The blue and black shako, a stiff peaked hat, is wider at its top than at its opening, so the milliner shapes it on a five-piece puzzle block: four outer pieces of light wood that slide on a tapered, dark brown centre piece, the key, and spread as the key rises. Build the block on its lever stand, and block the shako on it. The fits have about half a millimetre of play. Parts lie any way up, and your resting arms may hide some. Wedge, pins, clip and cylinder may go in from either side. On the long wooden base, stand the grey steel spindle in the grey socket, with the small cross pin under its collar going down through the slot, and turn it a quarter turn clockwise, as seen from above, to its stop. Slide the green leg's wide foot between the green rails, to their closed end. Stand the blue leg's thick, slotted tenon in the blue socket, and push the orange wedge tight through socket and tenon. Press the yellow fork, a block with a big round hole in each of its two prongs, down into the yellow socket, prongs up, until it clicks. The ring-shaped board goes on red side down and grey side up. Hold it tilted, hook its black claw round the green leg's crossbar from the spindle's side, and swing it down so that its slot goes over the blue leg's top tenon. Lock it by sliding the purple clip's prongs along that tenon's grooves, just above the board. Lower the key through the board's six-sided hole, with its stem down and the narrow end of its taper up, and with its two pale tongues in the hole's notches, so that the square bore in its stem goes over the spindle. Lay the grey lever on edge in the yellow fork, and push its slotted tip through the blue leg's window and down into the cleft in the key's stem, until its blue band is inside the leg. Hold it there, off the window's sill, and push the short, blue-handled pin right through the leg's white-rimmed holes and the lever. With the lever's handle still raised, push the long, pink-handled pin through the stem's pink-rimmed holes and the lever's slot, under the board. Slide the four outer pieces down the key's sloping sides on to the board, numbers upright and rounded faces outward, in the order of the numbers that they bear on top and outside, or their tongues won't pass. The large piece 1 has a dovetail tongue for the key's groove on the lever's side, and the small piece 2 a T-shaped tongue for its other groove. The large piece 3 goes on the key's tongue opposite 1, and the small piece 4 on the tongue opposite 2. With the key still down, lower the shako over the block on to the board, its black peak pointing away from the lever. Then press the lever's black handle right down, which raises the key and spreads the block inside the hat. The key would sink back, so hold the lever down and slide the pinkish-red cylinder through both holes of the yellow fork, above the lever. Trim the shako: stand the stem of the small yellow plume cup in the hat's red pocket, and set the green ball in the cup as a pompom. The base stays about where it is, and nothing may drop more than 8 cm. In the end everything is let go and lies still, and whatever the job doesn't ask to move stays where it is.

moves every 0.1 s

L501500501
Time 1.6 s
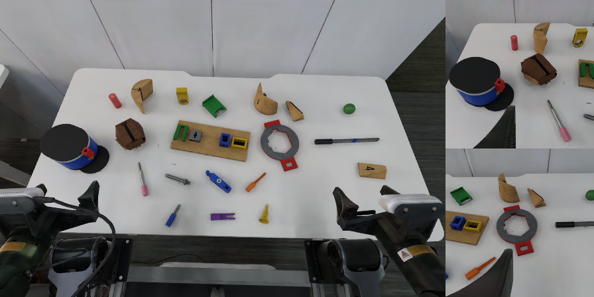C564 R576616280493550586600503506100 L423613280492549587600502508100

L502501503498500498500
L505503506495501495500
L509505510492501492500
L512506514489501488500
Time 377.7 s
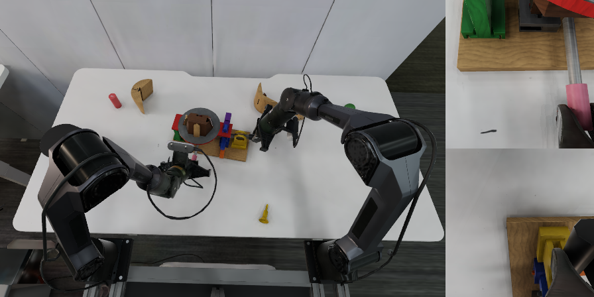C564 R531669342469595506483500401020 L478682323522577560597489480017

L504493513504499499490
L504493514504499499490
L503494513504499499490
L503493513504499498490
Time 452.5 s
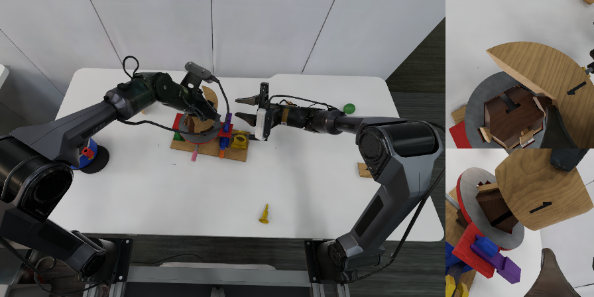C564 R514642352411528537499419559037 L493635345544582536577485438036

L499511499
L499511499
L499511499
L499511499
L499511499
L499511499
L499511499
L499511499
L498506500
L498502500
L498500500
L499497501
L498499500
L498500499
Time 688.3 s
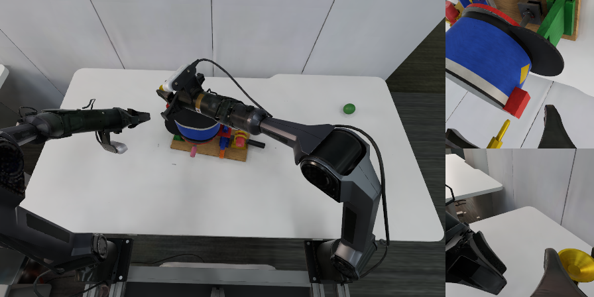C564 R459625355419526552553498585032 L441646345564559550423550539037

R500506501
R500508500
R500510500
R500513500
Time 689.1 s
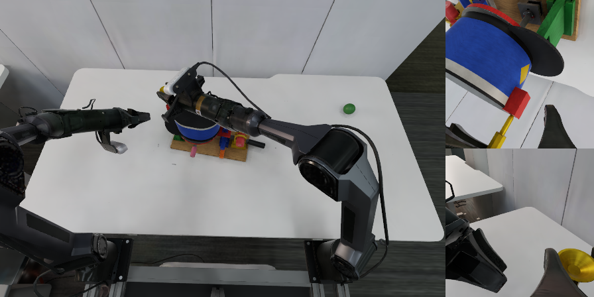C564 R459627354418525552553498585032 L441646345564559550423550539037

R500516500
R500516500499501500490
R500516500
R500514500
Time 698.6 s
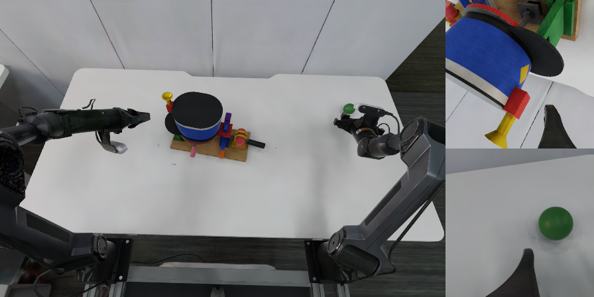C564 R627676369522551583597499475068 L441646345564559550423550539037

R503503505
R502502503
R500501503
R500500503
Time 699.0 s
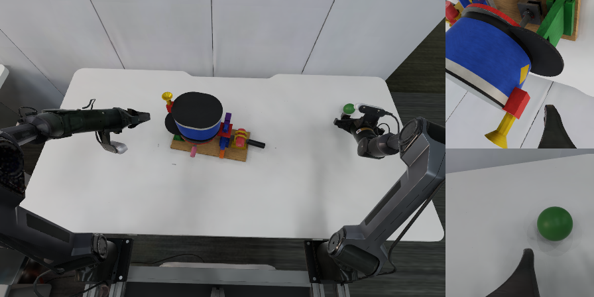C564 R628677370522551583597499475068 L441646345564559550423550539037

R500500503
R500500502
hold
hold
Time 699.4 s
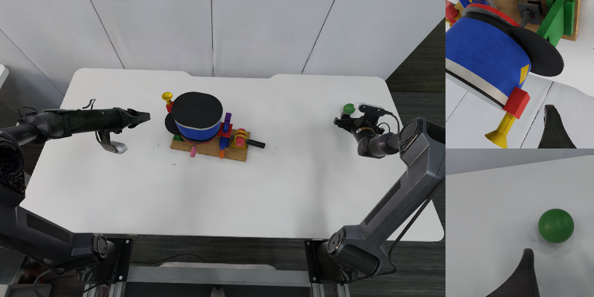C564 R628677370521550584597500476068 L441646345564559550423550539037

hold
hold
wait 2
R501506508
R502513515500501500500
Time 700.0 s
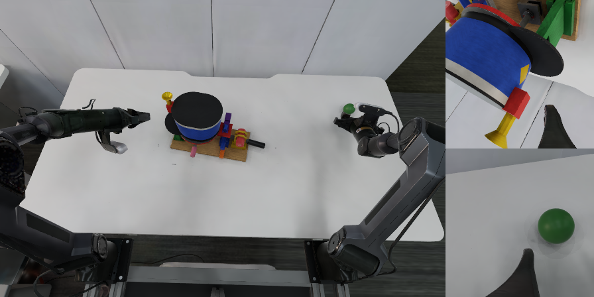C564 R628678371521551584597500476068 L441646345564559550423550539037

R504516520
R504514521
R501509516
R500506515
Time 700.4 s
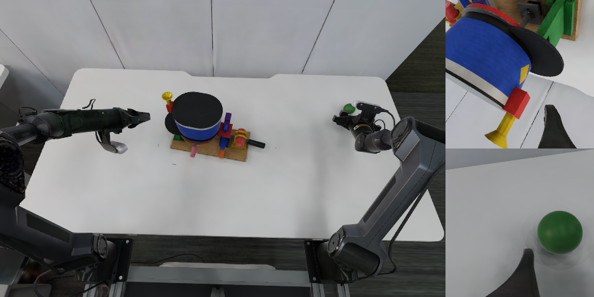C564 R631683377522551583597500475068 L441646345564559550423550539037

R500505514
R500505514
R498503510
R498503508
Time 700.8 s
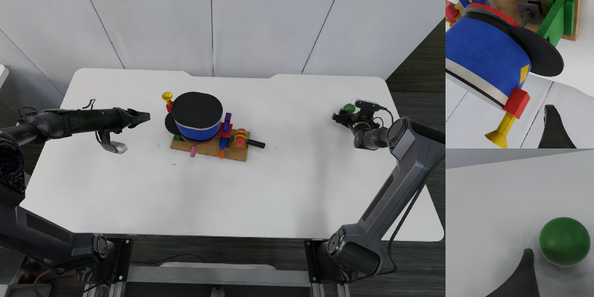C564 R632685380522551583597499475068 L441646345564559550423550539037

R498503508
R498502509
R498501510
R498501511
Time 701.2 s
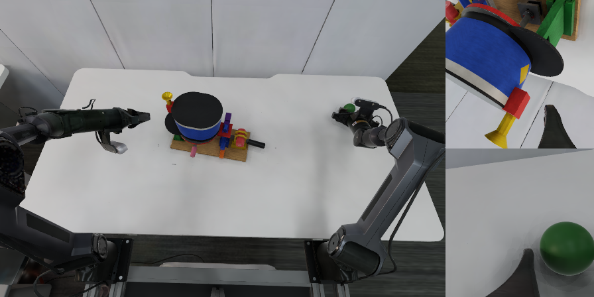C564 R633686383522551583597499475068 L441646345564559550423550539037

R497500509
R497500506
R496500503
R496500502501500500460
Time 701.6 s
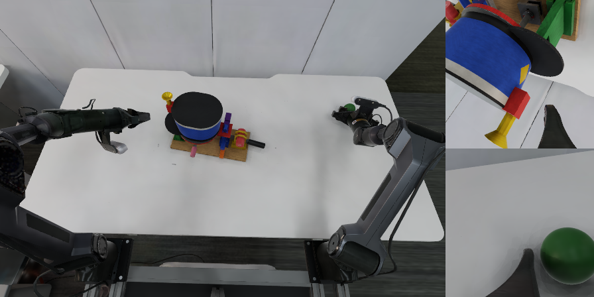C564 R633686384522551583597499475061 L441646345564559550423550539037

R495499502501500500460
R495499503501500500460
R496499502501500500460
R497499501501500500460
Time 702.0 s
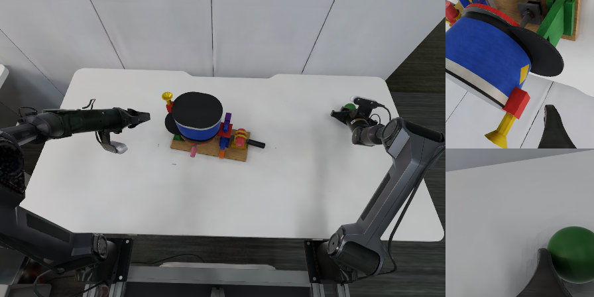C564 R632686384522551583597500474044 L441646345564559550423550539037

R499499501501500500460
hold
hold
hold
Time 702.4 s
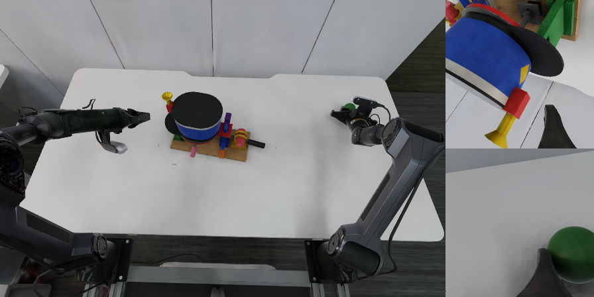C564 R632686385522551583597500474044 L441646345564559550423550539037

hold
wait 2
R500494499
R500487499
R496476497
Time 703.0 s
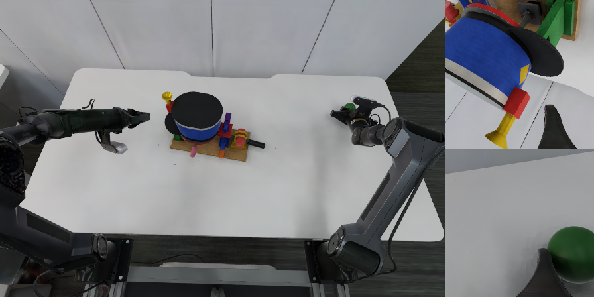C564 R632685384522550583597500474044 L441646345564559550423550539037

R494465495
R476460492499497500490
R461460488498494499490
R455467489497493499490
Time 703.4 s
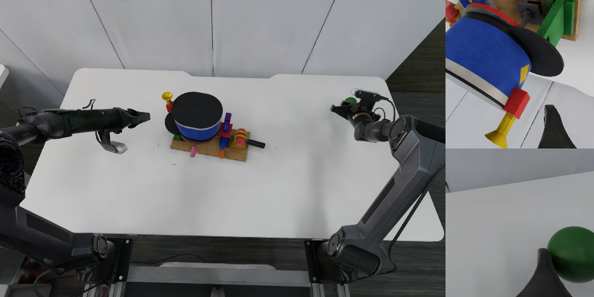C564 R623672382519550584598499478044 L441646345564559550423550539037

R456473492497493499490
R460477493497494498490
R474484494498496499490
R474485495498496498490
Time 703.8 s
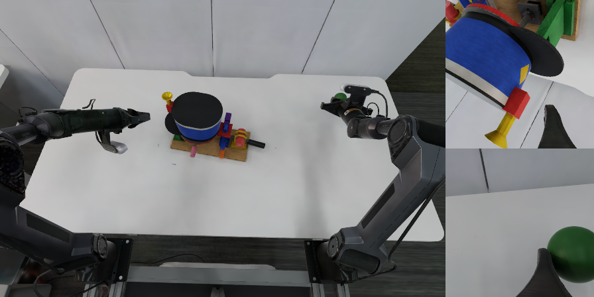C564 R611665380514552585599497486044 L441646345564559550423550539037

R470484496497495498490
R463482496497494498490
R472486497498495498490
R472486497498494498490
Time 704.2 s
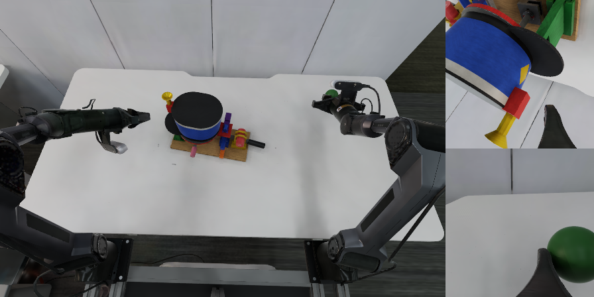C564 R600660380509553584600495492044 L441646345564559550423550539037

R468486496497494498490
R462484496497493498490
R471488497498494499490
R471487497498494499490
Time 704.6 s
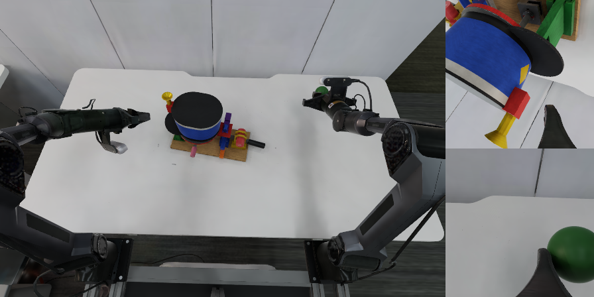C564 R589656379504554584600493500044 L441646345564559550423550539037

R468486497498494499490
R462483497498492498490
R470486498499494499490
R470487498498493499490
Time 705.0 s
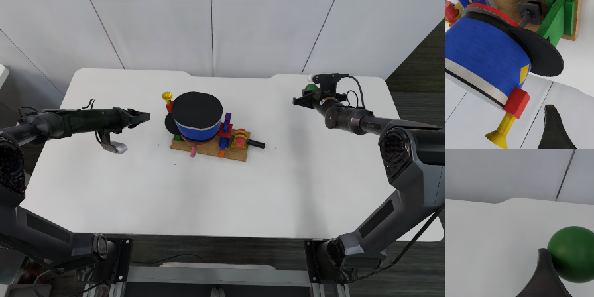C564 R578652378498555583599491508044 L441646345564559550423550539037

R467486498498493499490
R460484498498491499490
R470485500499494499490
R470485500499493500490
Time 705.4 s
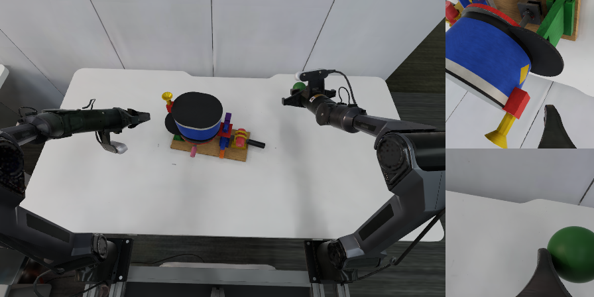C564 R568650378492557582598490516044 L441646345564559550423550539037

R467484499499493500490
R460483499499491500490
R470485499500493500490
R470485499500493500490
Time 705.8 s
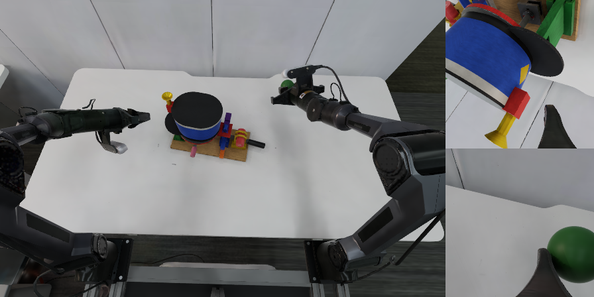C564 R556647377485558580596490525044 L441646345564559550423550539037

R467484498499492500490
R459482497499490500490
R469485497499493501490
R469485497499493501490
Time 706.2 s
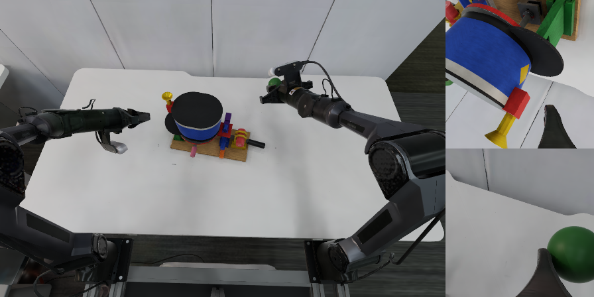C564 R545644376477559577594491534044 L441646345564559550423550539037

R467485496499492501490
R460483495499490501490
R469486496500492500490
R469486495500492501490
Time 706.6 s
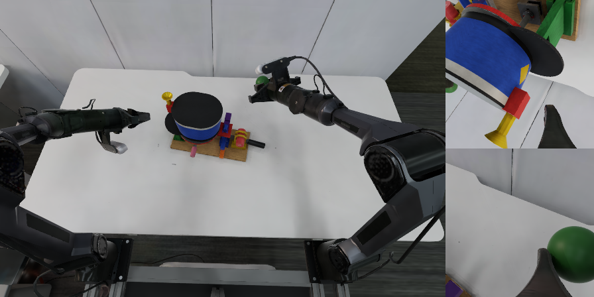C564 R534641374470560574590492543044 L441646345564559550423550539037

R466486494499492501490
R460484493499490501490
R469488494499492501490
R469490493498492501490
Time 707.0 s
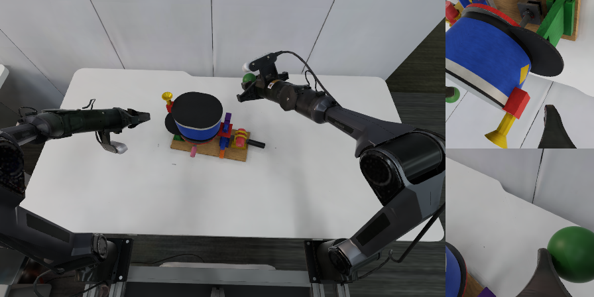C564 R523636373462559571586493551044 L441646345564559550423550539037

R467491492498491501490
R460489491498489501490
R469492492499491501490
R469492491499491501490
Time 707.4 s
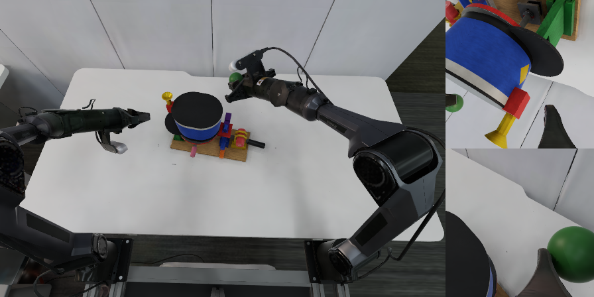C564 R512633370454559567580494560044 L441646345564559550423550539037

R466491490499491501490
R460489488498489501490
R469491491498491501490
R469492489498491501490
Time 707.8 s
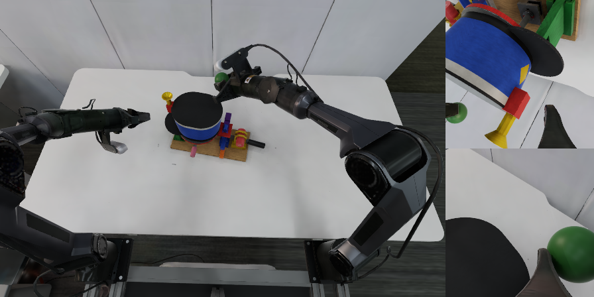C564 R501631367447559561574496567044 L441646345564559550423550539037

R467491488499490501490
R460490486499488502490
R470492488499491501490
R470492488499491501490
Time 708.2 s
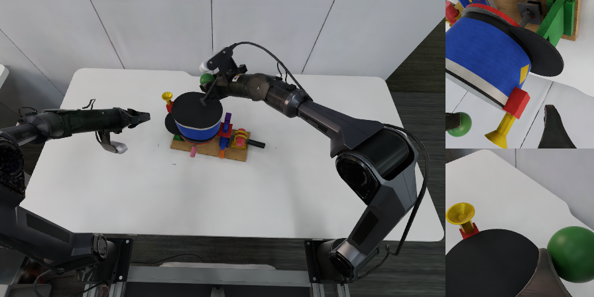C564 R490628363440558555566497575044 L441646345564559550423550539037

R467491487499490502490
R460489484499488502490
R470492486499491502490
R470492486499490502490
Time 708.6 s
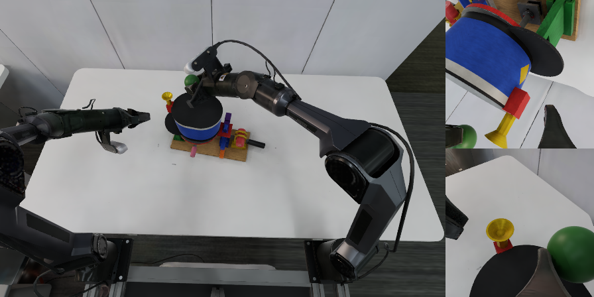C564 R479626359433556549558499581044 L441646345564559550423550539037

R470492487500490502490
R469492487500490502490
R476494488500492501490
R480495490499493501490
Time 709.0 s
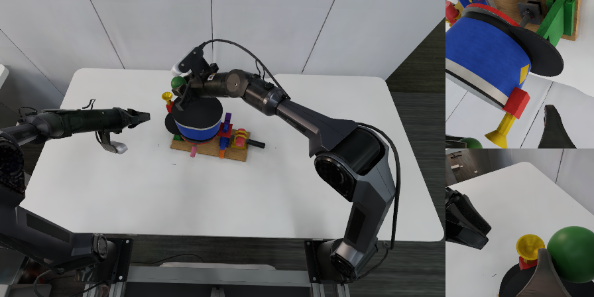C564 R471624356428555543551499586044 L441646345564559550423550539037

R483496492499494501490
R484496493500494501490
R486496493500495501490
R488496493500495501490
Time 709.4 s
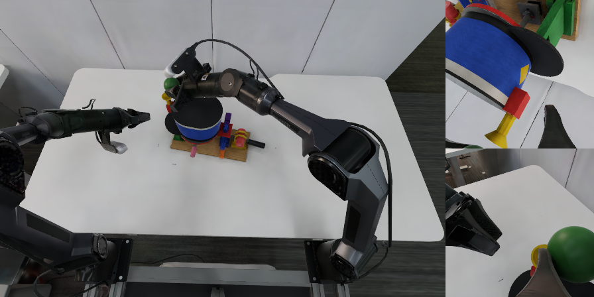C564 R466624355426554540547499588044 L441646345564559550423550539037

R490496494499496501490
R491496495500496501490
R490496496500496501490
R490496496500496502490
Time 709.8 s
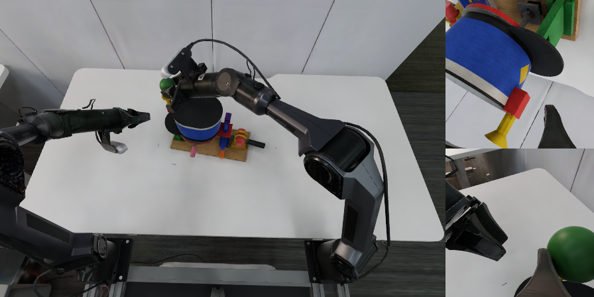C564 R463624354424553538544499590044 L441646345564559550423550539037

R492496496500497501490
R495496496
R497496496
R498497497
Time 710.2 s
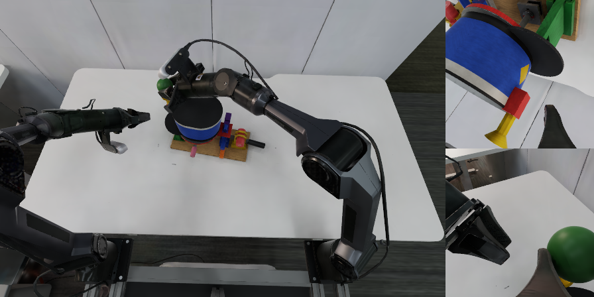C564 R462623354423552537543499590044 L441646345564559550423550539037

R499497498
R499497498
R499498498
hold
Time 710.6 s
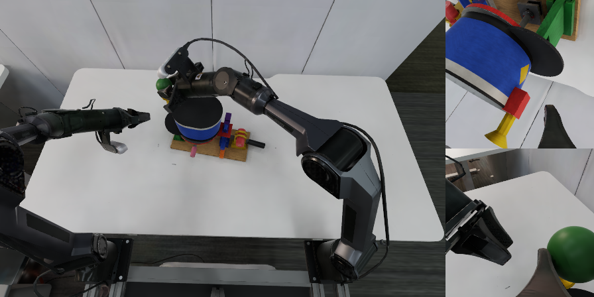C564 R462623353423552537542499591044 L441646345564559550423550539037

hold
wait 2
R500505501
R500510501
R500512502
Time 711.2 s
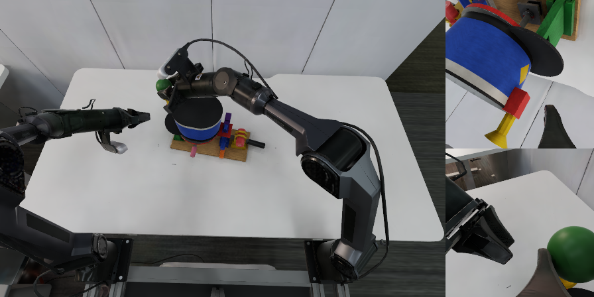C564 R461624353423552536542499591044 L441646345564559550423550539037

R501513503
R502512504
R503511504
R504510505
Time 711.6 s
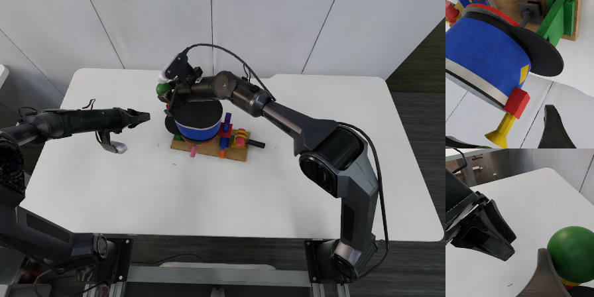C564 R461627353422552535541500591044 L441646345564559550423550539037

R504510505
R504510505
R504508505
R504505506
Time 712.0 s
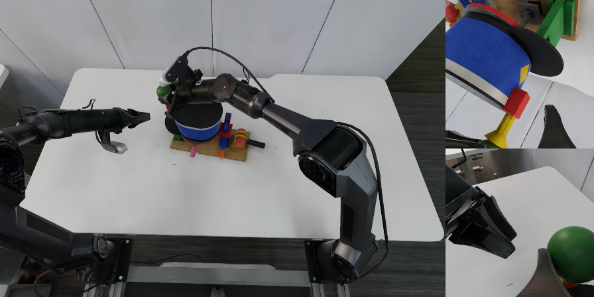C564 R461628352422552535541500591044 L441646345564559550423550539037

R505504506
R505503505
R504503504
R503502503
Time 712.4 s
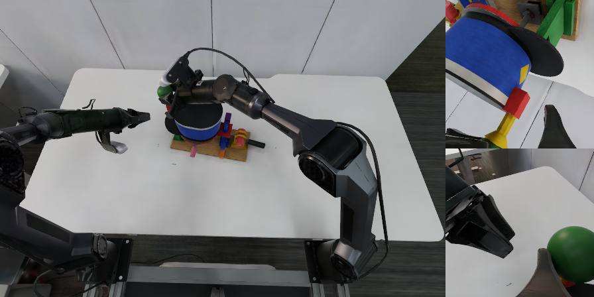C564 R461629353422552536541500591044 L441646345564559550423550539037

R502501502
hold
hold
hold
R500500500500500500519
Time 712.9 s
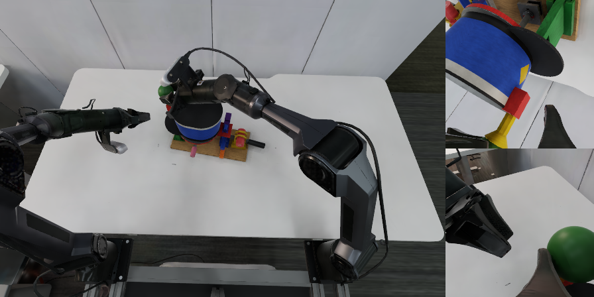C564 R461629353423552536542500591044 L441646345564559550423550539037

R500500500500500500520
R500500500500500500517
hold
hold
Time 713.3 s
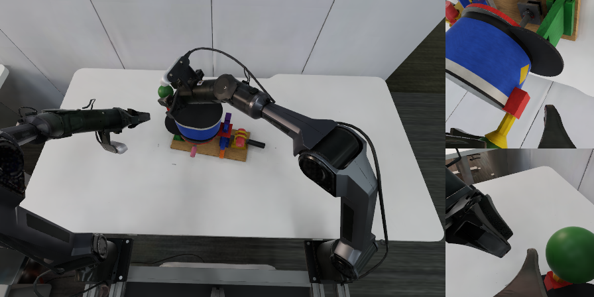C564 R461629353423552536542499591062 L441646345564559550423550539037

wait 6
R506495496
R513489493
R518483490
R521476490
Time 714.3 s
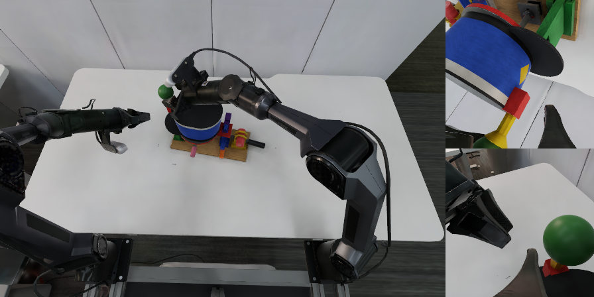C564 R466628352423553536543500591062 L441646345564559550423550539037

R521473489
R520472487
R516480488
R512488490
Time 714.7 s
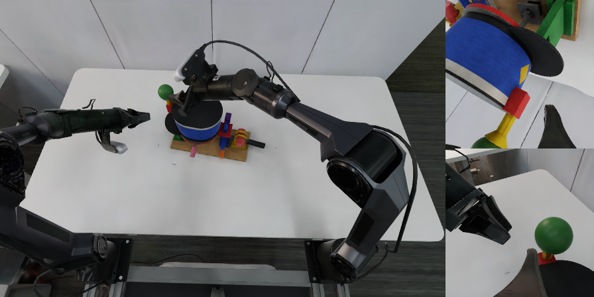C564 R472620349423551537543499590062 L441646345564559550423550539037

R507496493
R503498495
R501497495
R500496496
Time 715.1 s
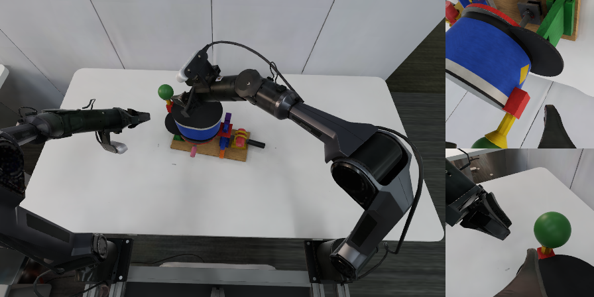C564 R473620349423552537543499590062 L441646345564559550423550539037

R500496496
R500495496
R500496497
R500497498
hold
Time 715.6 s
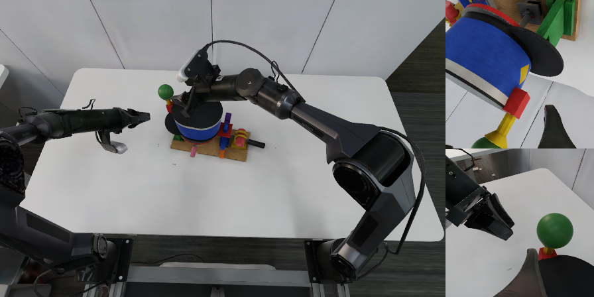C564 R473619348422552536542500591062 L441646345564559550423550539037

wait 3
R495497499499503503500
R490494497498506506500
R487485498497511512500
R484478496497514516500
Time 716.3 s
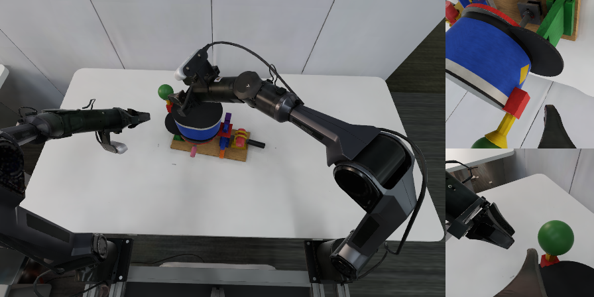C564 R471617347422547540548504588062 L441646345564559550423550539037

R486474495496516518500
R490474496496518517500
R497479496495519515500
R501484496493520514500
